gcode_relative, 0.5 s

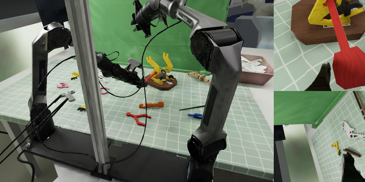R 360 30 364, 60 60 -53, -28 -46 -84, 23. L 392 6 77, 73 -42 -54, -53 -84 -6, 57. Camera -390 -207 531, 81 25 -54, 29 -96 0

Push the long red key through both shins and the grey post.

T2 G91 G1 X-0.2 Y0.2 Z1.2 A11.8 B-7.2 C-1.0 S58.1
